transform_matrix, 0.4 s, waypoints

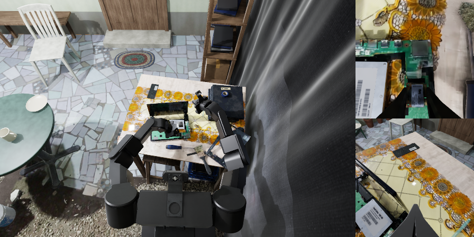R 655 -83 180, 61 62 -50, 72 -70 1, 0. L 500 13 39, 7 -59 -81, -100 -9 -1, 25. Camera -105 -28 1265, 51 3 -86, 4 -100 -2
right matrix: 0.343 0.716 0.608 0.655 0.358 -0.698 0.620 -0.083 0.868 0.005 -0.496 0.180; gripper: 0.000
left matrix: 0.068 -0.996 0.065 0.500 -0.804 -0.093 -0.587 0.013 0.590 -0.012 -0.807 0.039; gripper: 0.025

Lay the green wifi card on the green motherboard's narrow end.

right matrix: 0.344 0.716 0.607 0.655 0.357 -0.698 0.621 -0.083 0.868 0.003 -0.496 0.180
left matrix: 0.080 -0.995 0.058 0.500 -0.810 -0.099 -0.578 0.015 0.581 -0.001 -0.814 0.027; gripper: 0.019
